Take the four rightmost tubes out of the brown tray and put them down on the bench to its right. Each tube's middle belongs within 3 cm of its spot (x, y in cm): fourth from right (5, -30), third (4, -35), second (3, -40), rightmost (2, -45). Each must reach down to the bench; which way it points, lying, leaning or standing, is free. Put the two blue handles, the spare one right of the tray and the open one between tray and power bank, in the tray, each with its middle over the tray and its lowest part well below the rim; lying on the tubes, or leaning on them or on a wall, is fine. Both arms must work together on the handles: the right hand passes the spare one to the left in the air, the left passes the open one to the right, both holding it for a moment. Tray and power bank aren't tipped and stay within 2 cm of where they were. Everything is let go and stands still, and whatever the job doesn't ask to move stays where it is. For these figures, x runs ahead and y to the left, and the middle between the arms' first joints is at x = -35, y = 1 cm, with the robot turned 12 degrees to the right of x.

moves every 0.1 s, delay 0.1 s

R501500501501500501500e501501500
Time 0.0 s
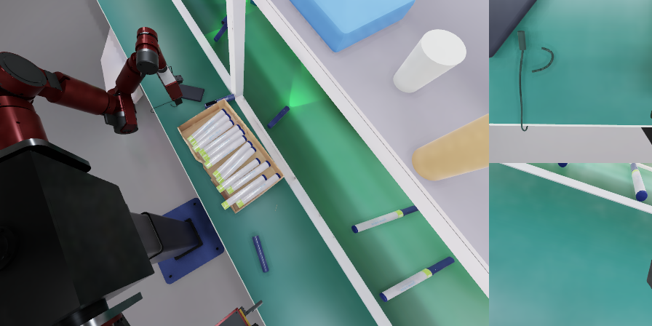C573 R520711190580535549558472424077e405680121 L429711385500600499552499414078e388689365

R502500503503502502500e503503501
R505499505507504504500e506507502
R507500508510505506500e510510504
R509500512513506508500e513513505
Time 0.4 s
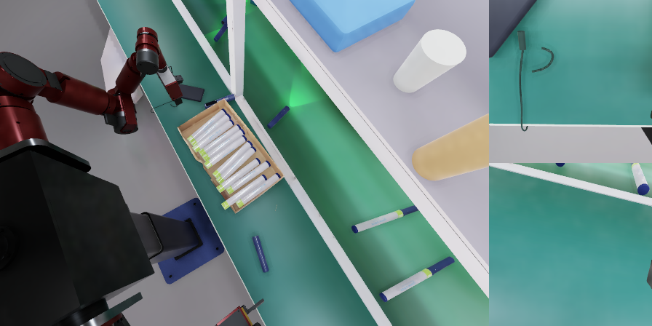C573 R521711191580536548556482419077e407682122 L429711385500600499552499414078e388689365

R510501516515506511500e517516506
R510500520518507513500e520518508
R509499524520508514500e522519509
R507500527520507516500e525519510
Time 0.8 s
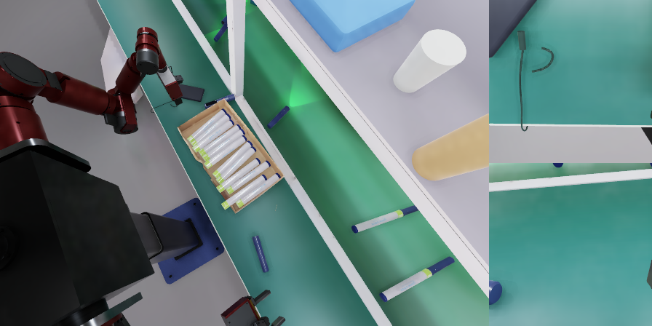C573 R525712198579539548547512413077e414689125 L429711385500600499552499414078e388689365

R506500530520507517500e528519511
R504499533520507518500e531519513
R500500536520506520500e533518514
R496500538518506521500e535516515
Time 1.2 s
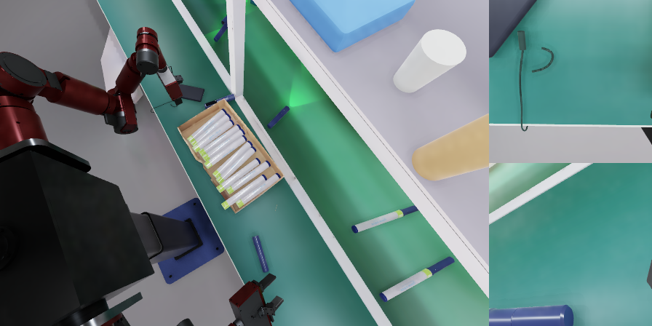C573 R526713211572547552528550418077e426697130 L429711385500600499552499414078e388689365

R493500538516505522500e537515516
R490498537515504522500e538512517
R487498534512505521500e538510517
R484499532508505521500e539507518
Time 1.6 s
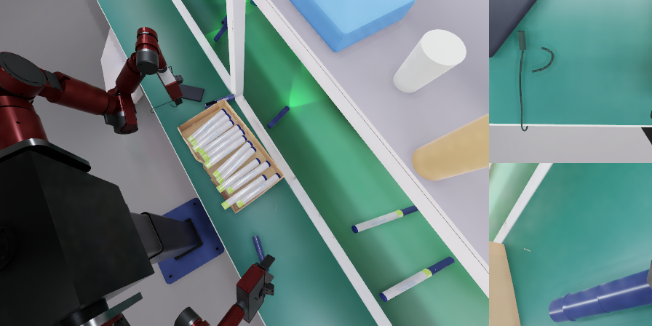C573 R522714225560556558502571429077e439702137 L429711385500600499552499414078e388689365

R483500528506504520500e539505518
R483499523504504518500e537502517
R482500517501504517500e537500517
R483500513499505515500e536498516
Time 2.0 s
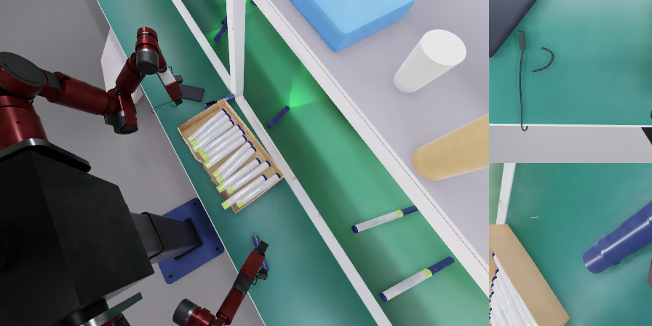C573 R513716237542569559470572437077e456704145 L429711385500600499552499414078e388689365

R486500508497505513500e534496516
R488500503495505511500e531495515
R490500500495506509500e528494513
R493500498495505507500e524493511
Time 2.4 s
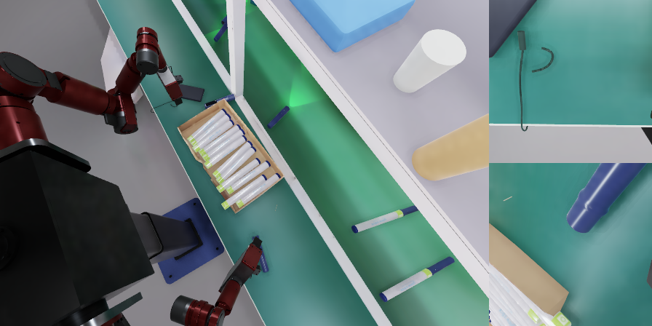C573 R506717239532580551451560437077e470703151 L429711385500600499552499414078e388689365

R495500495494505505500e521494510
R497499494495505503500e518494508
R498499495496503502500e514495506
R499500496497502502500e510496504
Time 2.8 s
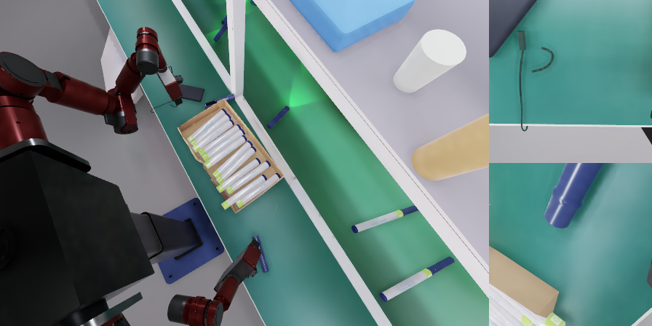C573 R504717237529586543443551436077e477700155 L429711385500600499552499414078e388689365

R500500498498502501500e506498503
Re502499501
hold
hold
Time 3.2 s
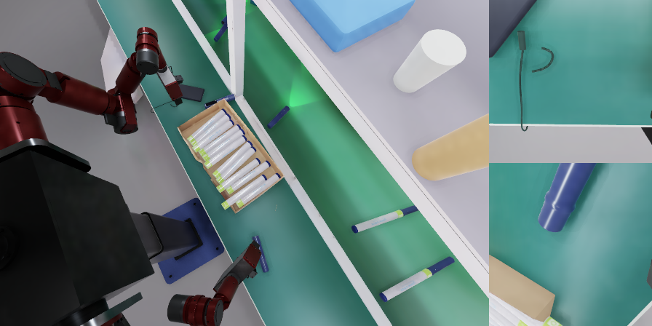C573 R503717236529587539440548436077e480699157 L429711385500600499552499414078e388689365

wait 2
R503504501497505503464
R506508502493510506464
R507507505492511507479
R507507506493511508495
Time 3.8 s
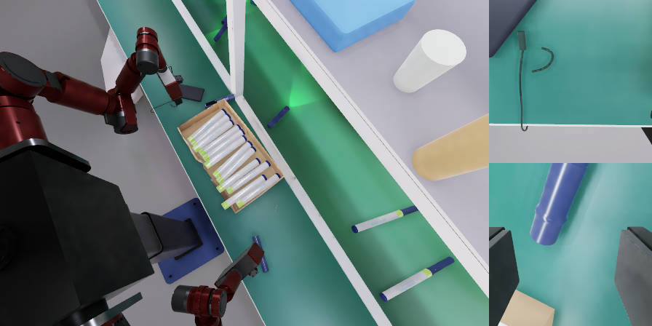C573 R505720236527592530431540439045e481698163 L429711385500600499552499414078e388689365

R508507506493511508500
R508508505493510507500e500494528
R507508505493510507500e500493526
R505508504492511508500
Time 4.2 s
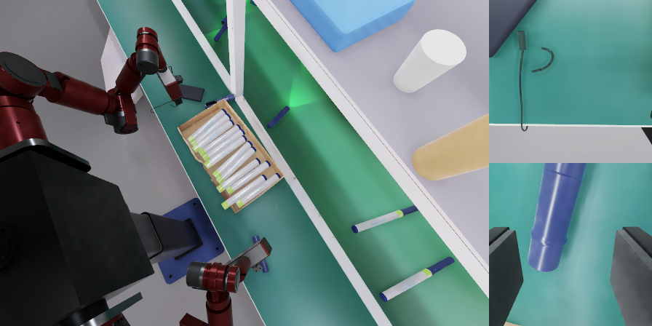C573 R508724237520597515418525448042e482696174 L429711385500600499552499414078e388689365

R504503503495506504500
R504503504496505503500
R505506502495508505500
R505504503496507505500
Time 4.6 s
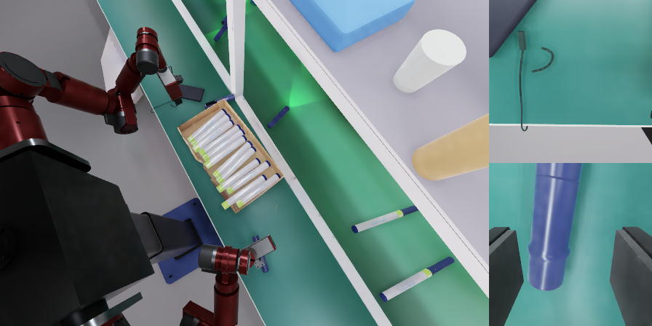C573 R510727238513599504411514456042e483693181 L429711385500600499552499414078e388689365

R504504503496506504500
R504504502495506504500
R503504502496506504500
R503503502497505503500
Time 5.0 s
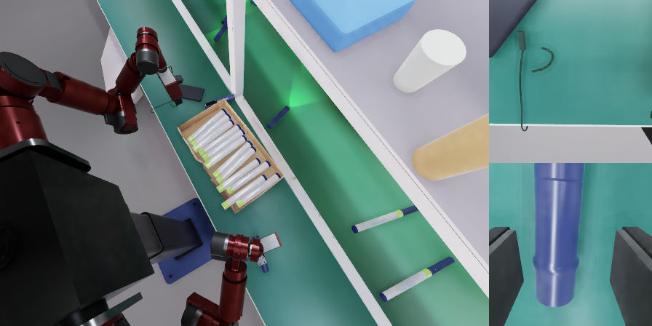C573 R512729239507600496407505464042e485690186 L429711385500600499552499414078e388689365

R502504501498503502500
R502504501
R501504501499501501500
R501503500
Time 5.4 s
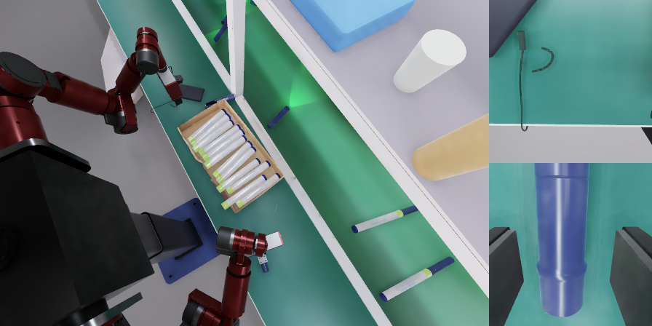C573 R513731240504600494405502468042e486689188 L429711385500600499552499414078e388689365

R501503500499501501500
R501503500
R501502501499501500500
R500502500
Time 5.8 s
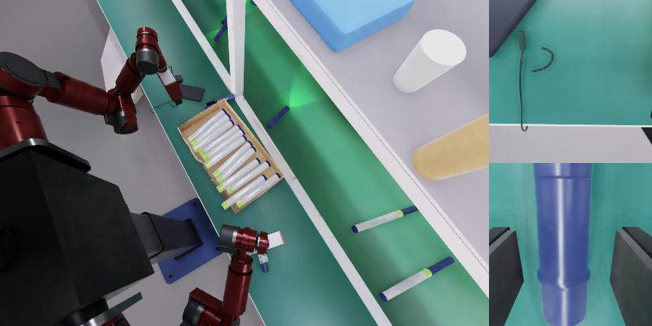C573 R513732240503600492405500469042e486688189 L429711385500600499552499414078e388689365

R500502500
R500502500
R500502500
R500503500
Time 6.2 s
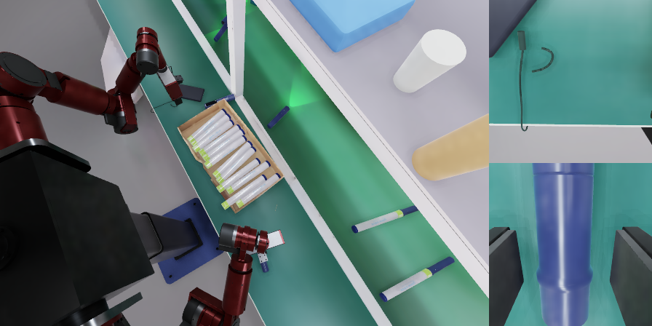C573 R513733240503600492405500469042e486688189 L429711385500600499552499414078e388689365

R500503499
R500503499
R500503500
R500502500
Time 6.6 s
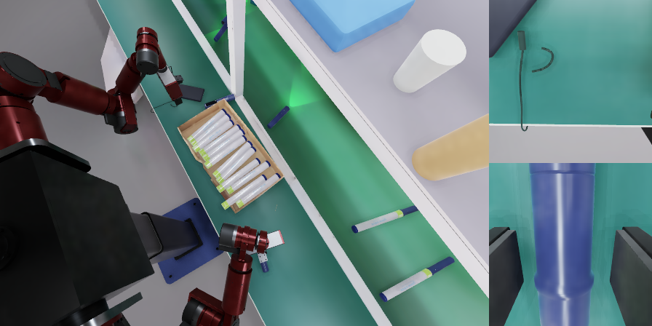C573 R513734240503600492405500470042e486688188 L429711385500600499552499414078e388689365

R500502499
R500502499
hold
hold
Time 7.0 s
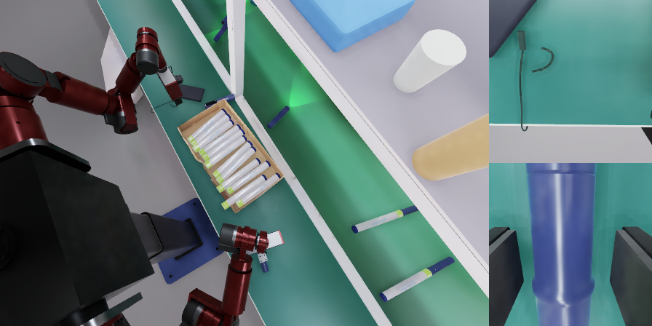C573 R513734240503600492405500470042e485689188 L429711385500600499552499414078e388689365

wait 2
R500500500500500500495
R500500500500500500495
R500500500500500500490
R500500500500500500490
R500500500500500500490
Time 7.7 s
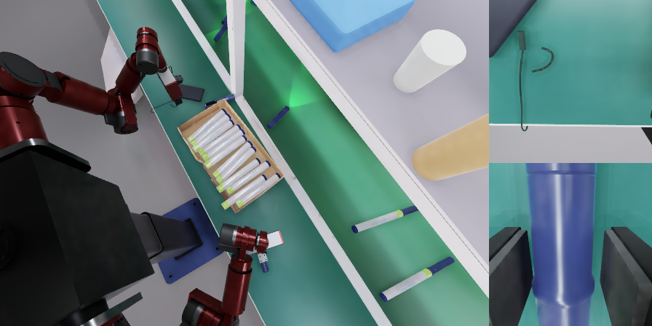C573 R513734240503600492405500470031e485689188 L429711385500600499552499414078e388689365

R500500500500500500490
R500500500500500500490
R500500500500500500495
R500500500500500500495
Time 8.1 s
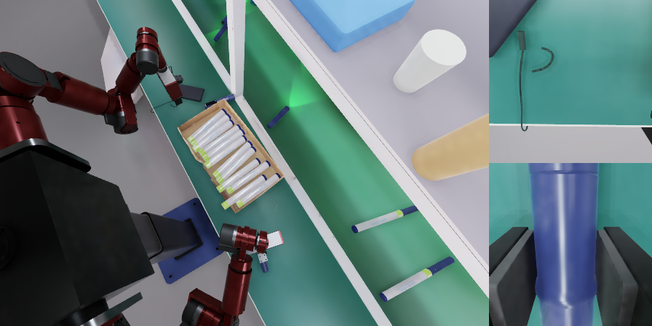C573 R513734240503600492405500469026e486689188 L429711385500600499552499414078e388689365

R500495500500500500495
R500490500500500500505
R501488501
R501488501
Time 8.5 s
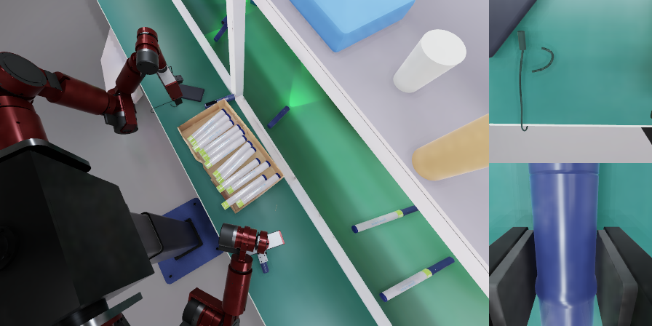C573 R513732239503600491405500469026e486688189 L429711385500600499552499414078e388689365

R500489501
R499489502
R498489504
R498489505
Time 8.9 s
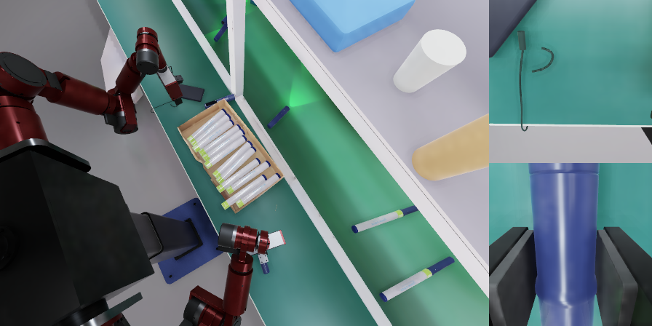C573 R513727240503600491405500469026e487687190 L429711385500600499552499414078e388689365

R498490506
R497490507
R498494505
R499498502
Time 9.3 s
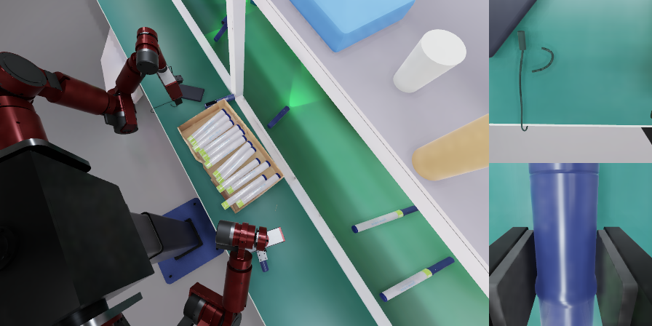C573 R512724242503600491405500469026e487685193 L429711385500600499552499414078e388689365

hold
hold
R500500504501499500500e501499500
R500498513504493500500e502498501
R499496524507486499500e504496502
